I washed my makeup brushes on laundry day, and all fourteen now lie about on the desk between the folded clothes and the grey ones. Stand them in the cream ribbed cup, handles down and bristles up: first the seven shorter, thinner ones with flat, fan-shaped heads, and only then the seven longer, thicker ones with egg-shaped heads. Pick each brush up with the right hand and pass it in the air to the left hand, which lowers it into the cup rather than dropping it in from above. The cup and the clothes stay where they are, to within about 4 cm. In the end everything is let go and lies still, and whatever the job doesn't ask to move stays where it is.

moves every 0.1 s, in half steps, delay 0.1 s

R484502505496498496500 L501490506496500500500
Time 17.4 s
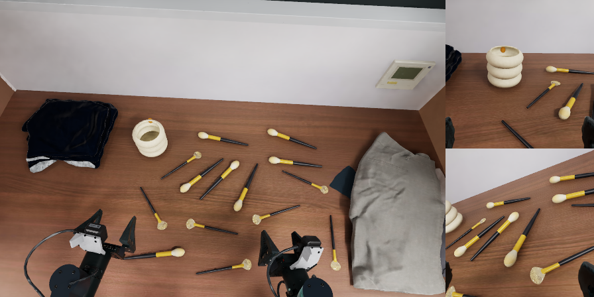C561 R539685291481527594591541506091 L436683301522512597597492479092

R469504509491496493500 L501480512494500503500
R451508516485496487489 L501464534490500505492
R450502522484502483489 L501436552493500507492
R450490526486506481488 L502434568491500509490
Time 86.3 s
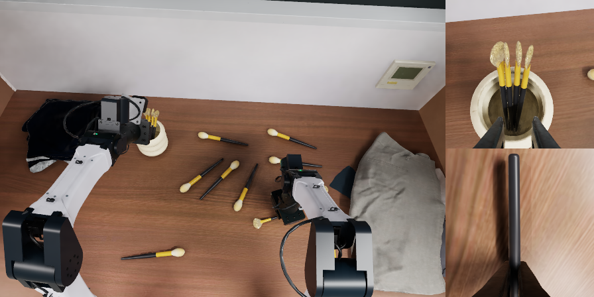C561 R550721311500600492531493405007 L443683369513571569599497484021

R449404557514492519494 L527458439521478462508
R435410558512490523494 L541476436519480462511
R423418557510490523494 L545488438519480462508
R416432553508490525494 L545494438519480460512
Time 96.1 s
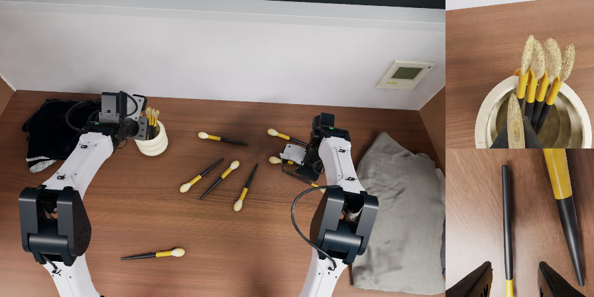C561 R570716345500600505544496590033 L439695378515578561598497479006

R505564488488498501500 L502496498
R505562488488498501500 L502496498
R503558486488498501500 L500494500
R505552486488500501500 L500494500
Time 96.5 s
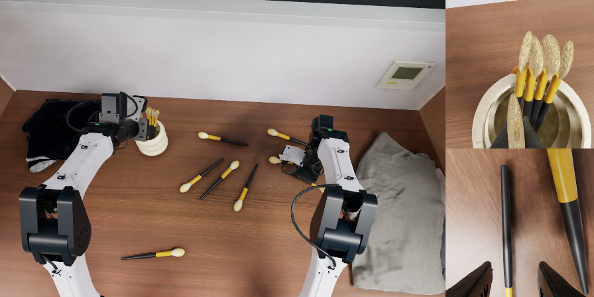C561 R570718345500600505543496590033 L440696378516578561598496479006

R505548488488500501500 L500496498
R505546488490500501500 L500496498
R503546490490500501500 L500496498
R503538490490500501500 L500496500
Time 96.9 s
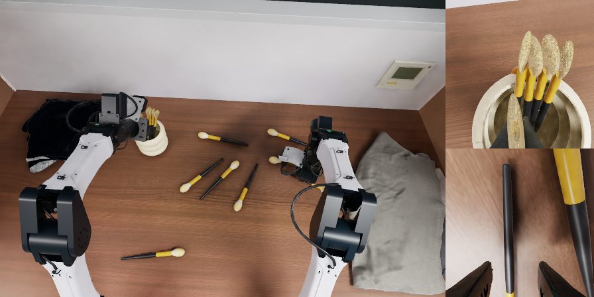C561 R570720344500600503543497590033 L440696378516577561598496479006

R503524492494500501500 L500496500
R504508498 L500496500
L500496500
hold
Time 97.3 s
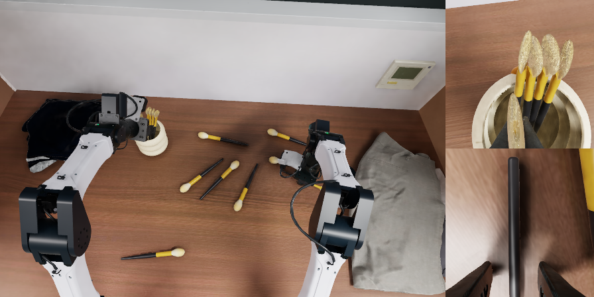C561 R570724343499600500543500590033 L440696378516577561598496479006

hold
L500496500
hold
R502500500500500500467 L500496500500500500516
R502502500500500500467 L500494500500500500516
R502500500500500500488 L500488496500500500512
R500500500500500500494 L497482492
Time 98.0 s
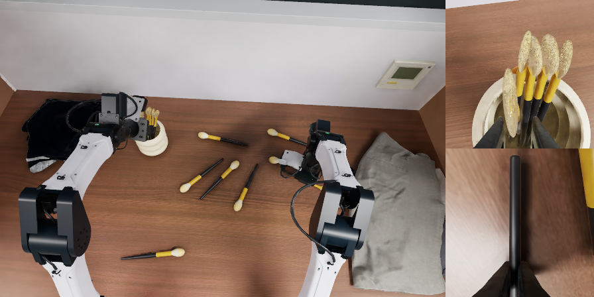C561 R571724343499600500543500590007 L440695377516578561598496479021

R500500500500500500494 L497466486
R500502500500500500494 L494454482
R498484500 L492446477506494495500
R496464500 L492442477511490489500
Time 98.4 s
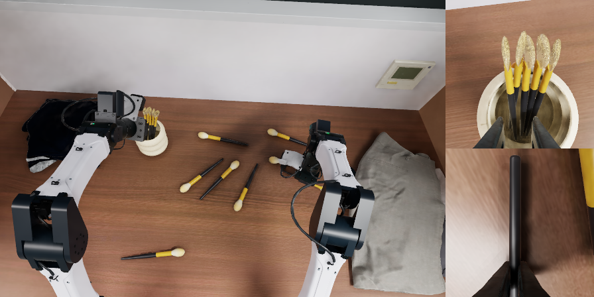C561 R571724343499600500543500590007 L439690374516578561598496479021

R488444505500514502494 L497444470513486483500
R483424516504528504494 L501448468514482479500
R474416528510542505494 L513462461512480475500
R466418527509552507494 L520472456510480475500
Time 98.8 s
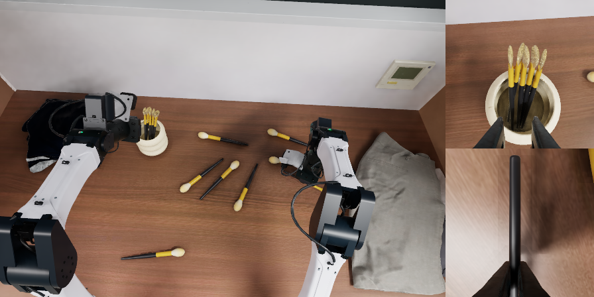C561 R570720340498600495549506587007 L438679369517571569598492484021

R456420526509556509494 L532486451510482473505
R444420529509558509494 L540496450510482473505
R436426526507558511494 L550508449508482473508
R434430524507560511494 L550516451506482473506
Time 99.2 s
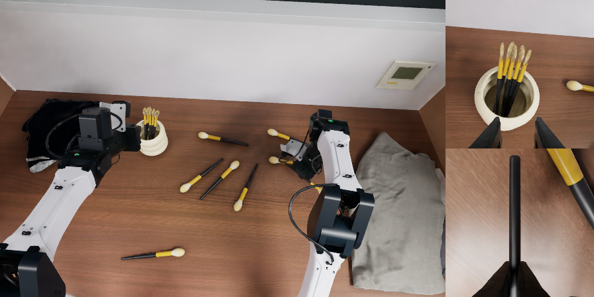C561 R566711341496600494570508571007 L442674361520561576598481490026

R431436520505562512494 L546520454506480473508
R429440516503562512494 L544522454506480473506
R427440516503562512494 L544520454508480473509
R427444514501562512494 L542520454508480473506
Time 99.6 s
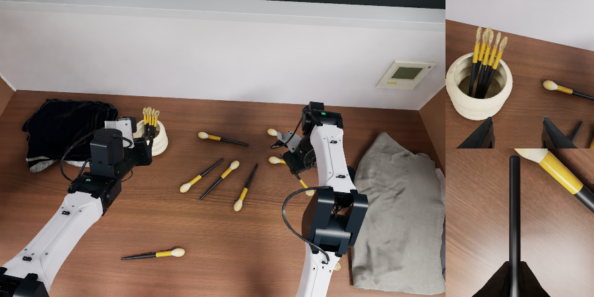C561 R558705342491599494586511549007 L450675352522553582595469494036

R425446511501562512494 L540520454506480473508
R424450509499562512494 L538520455506480473506
R424450503499562512494 L538520455506480471509
R424446505501562512494 L538522455506482471506
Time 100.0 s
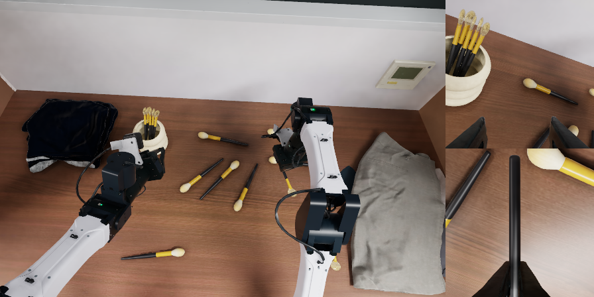C561 R549701342487599493595514526007 L457676345524545586591459497045

R424446501499562512494 L536522455506482471508
R423440497499562514494 L534522455506482473506
R421436495499562514494 L534522453506482473509
R421432491499562512494 L534520453508482473506
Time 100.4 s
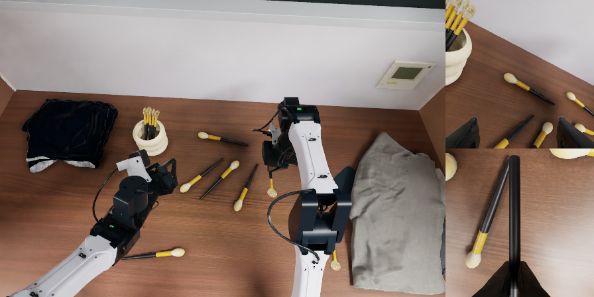C561 R538700341482598491598517494007 L465677335526534591583445497057

R423432487497560512494 L532522455506482473505
R422434483495560512494 L530524455506482473500
R424440479491560513494 L530522455506482473500
R425444474489560513494 L530526453506484473500
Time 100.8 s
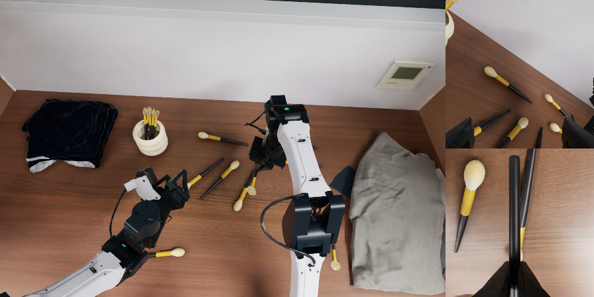C561 R528696340477597492592519467007 L473677327527522594574433495063

R425446472487560511494 L530532455504484476500
R425446470487560511494 L530540455502484478500
R427446470487560511494 L530538453502486478500
R427446466487560511494 L530536453502486478500
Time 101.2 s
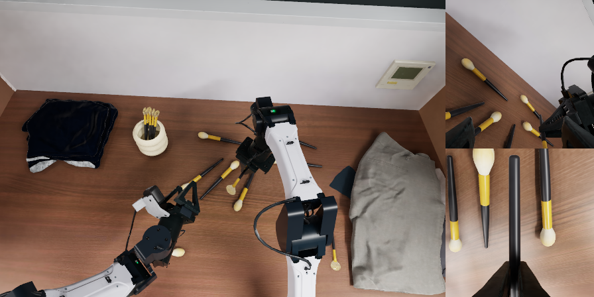C561 R518695336473596489579516441007 L480677318527510596562422491063

R429446468487560511494 L532536457502486480500
R429446466487558511494 L535538463502488480500
R433448466489550511494 L527536492503488484500
R435452466493540511494 L520534518501490486500
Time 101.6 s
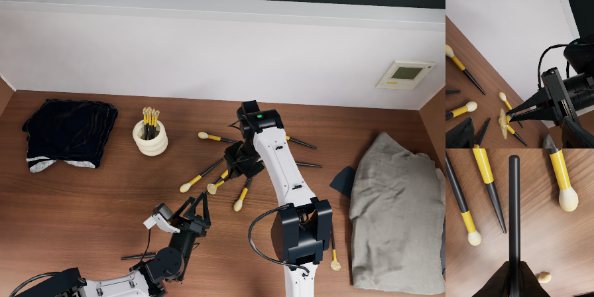C561 R509693332469594488561510421007 L488677312526500596549414487063

R454454476499528508494 L519524538499492492500
R471456484501518508494 L524512546500496496500
R483458491505510508494 L520506546
R488458495507506507494 L519508538
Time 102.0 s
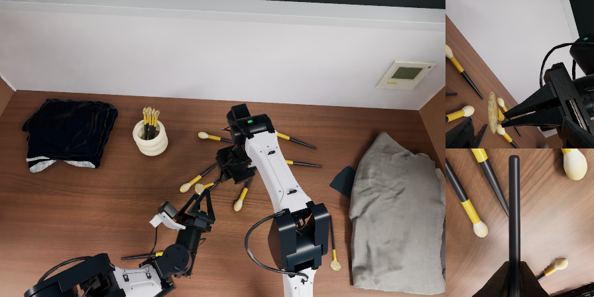C561 R503692329467594488550506414007 L489679316522498598546412488063

R488458495508504505494 L521512532
R490458495508502505494 L521518528
R490464495506502505494 L520520526
R492478497504500504494 L520520524
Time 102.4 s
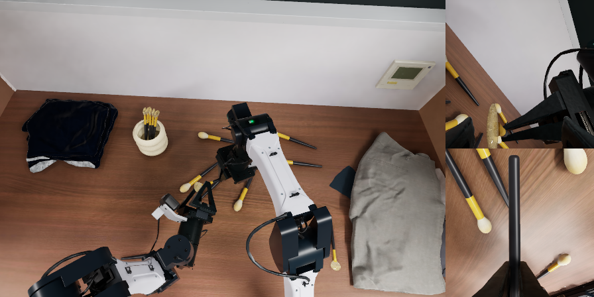C561 R503689329465593490548509413007 L490678320521497598545412487063

R494494499 L518522523
L516524523
L514526519
L513520515
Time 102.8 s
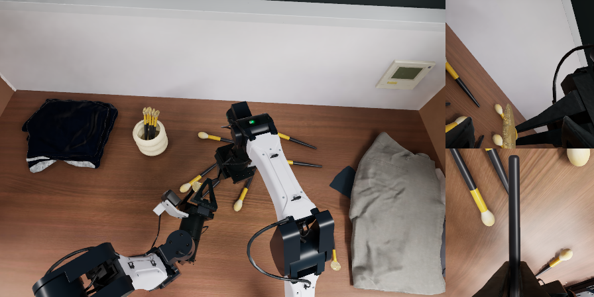C561 R502687328464593491548510413007 L490679323522497598546412487063

L515516511
L515516511
L513516509
L513516509
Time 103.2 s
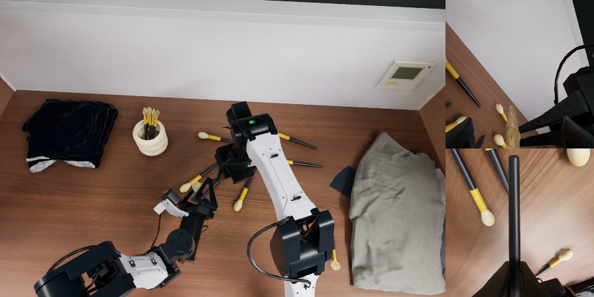C561 R502687328464593491548510413007 L491680323522498597546412487063

L509512507
L506506505
L502504502
hold
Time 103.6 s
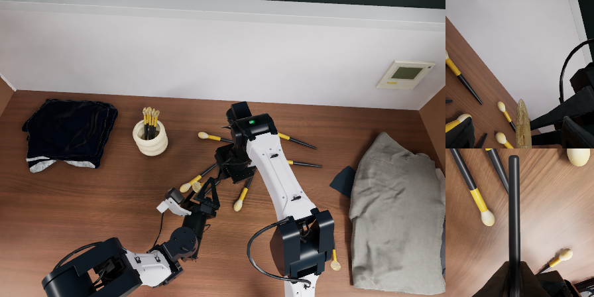C561 R502687328464593491548510413007 L492682324523499597546412488063

hold
hold
hold
L500500500500500500460
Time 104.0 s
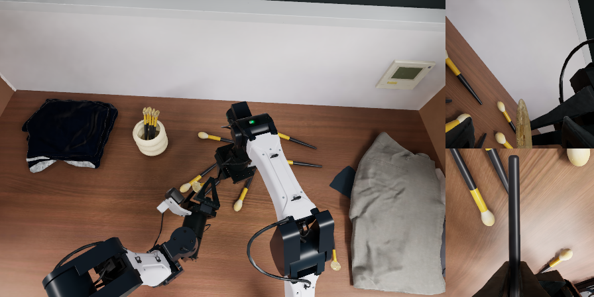C561 R502687328464593491548510413007 L492682324523499597546412488063

L500500502500500500460
L500500502500500500472
L500500502500500500490
L500500502500500500495
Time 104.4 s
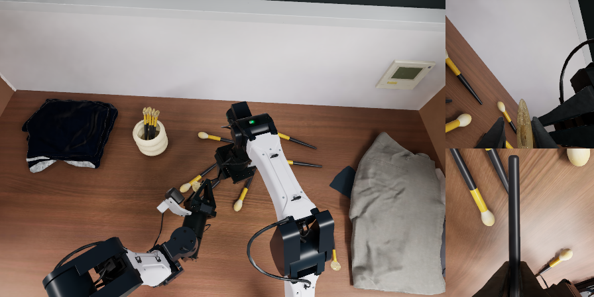C561 R502687328464593491548510413007 L492682324523499597546412488017

hold
hold
L500500500500500500485
L500500502500500500485
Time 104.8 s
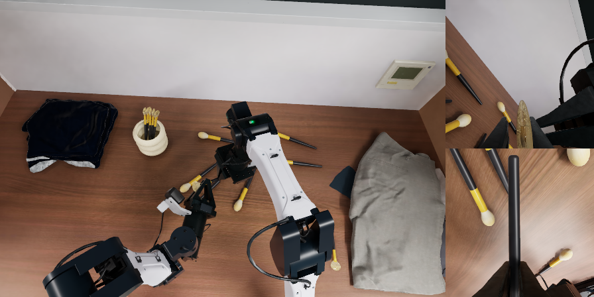C561 R502687328464593492548510413007 L492681325523498597545412488011

L498506500498498502494
L496506498498498502494
R506492499500500500528 L488502503498498502494
R514482499500500500528 L481502508
R534472495502494500519 L465488517495498510494
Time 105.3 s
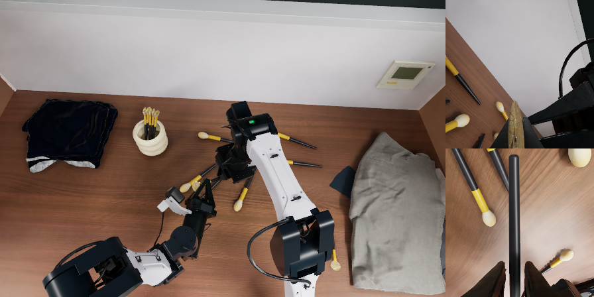C561 R502686328464593492548511413024 L492682325522498597546412488006

R549468492506488497500 L458474522491500517494
R569482488510482495500 L450446526492504521494
R583488483516478495500 L448430531494506523494
R590498468515474493500 L455424538494510525494
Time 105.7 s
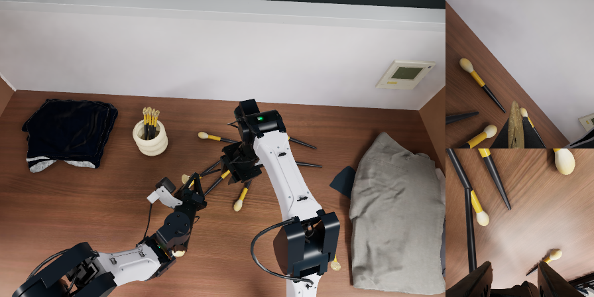C561 R508684327465593490552510415033 L483683330518512598558418500006

R591508464515472491500 L462420543496512526494
R589516464513472489500 L466418545496516528494
R589522462513470487500 L466422545497516530494
R591522462513470487500 L468422547497518530494
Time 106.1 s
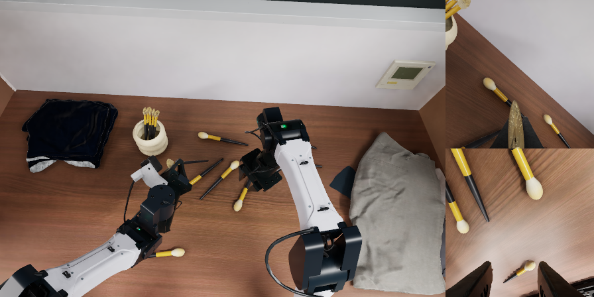C561 R521686322468595492561514422033 L472677338515527595571430508006

R591522460513470487500 L468424549497520530494
R591522460511470487500 L466424551497522532494
R591522460511468487500 L466424551497522532494
R589522460509468487500 L468432553495524535494
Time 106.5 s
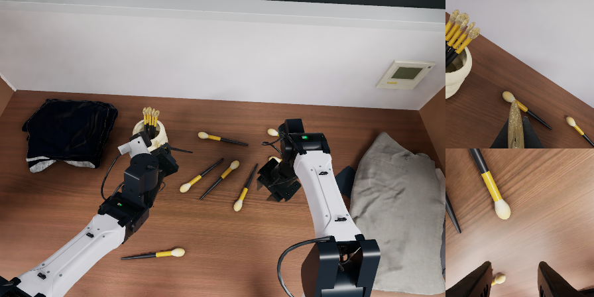C561 R534689317473596494571515431033 L463670347514539591582444511006

R589524458509468485500 L471446557493526537494
R589524458509468485500 L469460561489526539494
R589524456509466485500 L467462563489528539494
R589524456507466487500 L468462565491528537494
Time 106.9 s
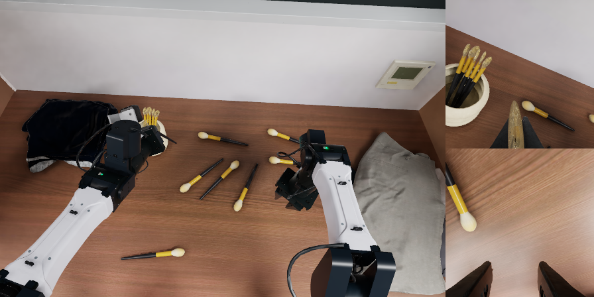C561 R547693313478598495580515442033 L455664357514551585591460509006

R586524454507466487500 L466464565491530537494
R584524455507466487500 L469470563489532537494
R584524453505466486500 L471472563489532537494
R584524453505466486500 L496478551491532535494
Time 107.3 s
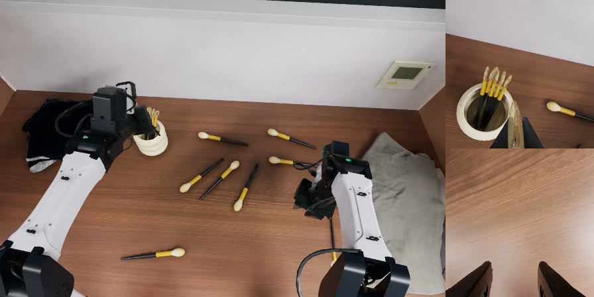C561 R560697308483599497587514453033 L447661367512564576597478503006

R582526453503466486500 L517482539491532533494
R582526451503466486500 L511504539489534533494
R580526451503466486500 L496522547489532533494
R578528451501466488500 L497550538492528527494
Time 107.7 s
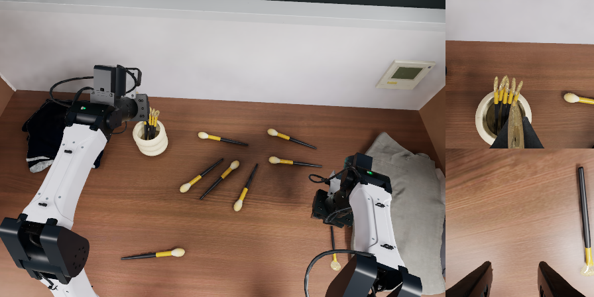C561 R573701304489599499593510466033 L446662374511573567599493491006

R576530451499466488500 L498566524494524521494
R566544454499466488500 L501572510499516512494
R554560455497466488500 L506582497499512508494
R533574459495468490500 L505592486494508505494
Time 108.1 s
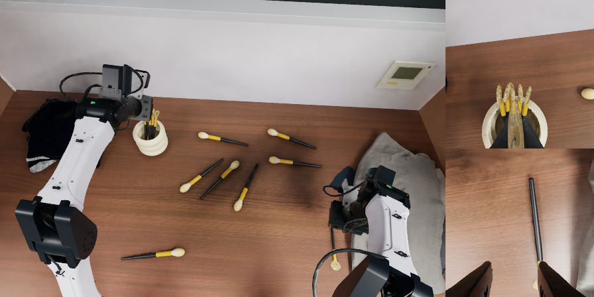C561 R586706300496600503598505479033 L446673379510576565598502482006

R515576465491474493500 L505572484498506502494
R503568466490480497500 L505544488
R499562468488488499500 L505530488
R497552470490494501500 L507518491504504502494
